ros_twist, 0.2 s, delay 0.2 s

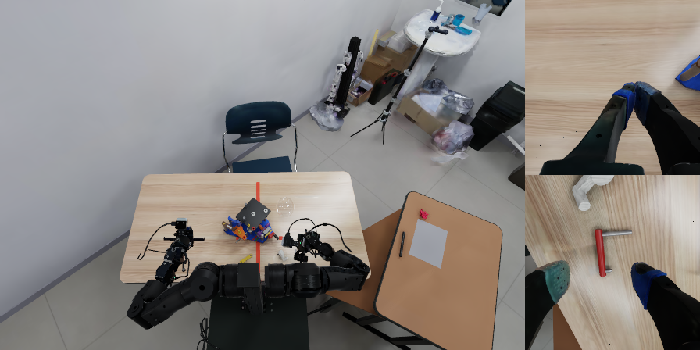R 194 -188 95, 6 17 -98, 97 -24 2, 49. L 266 294 217, 77 -2 -63, -2 -100 0, 0. Camera -172 -30 1359, 53 0 -85, -1 -100 -1

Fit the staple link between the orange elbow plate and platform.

right_twist: {linear: {x: -0.011, y: -0.016, z: -0.032}, angular: {x: -0.09, y: 0.05, z: 0.03}}
right_gripper: {position: 0.050}
left_twist: {linear: {x: 0.000, y: 0.000, z: 0.000}, angular: {x: 0.00, y: 0.00, z: 0.00}}
left_gripper: {position: 0.000}
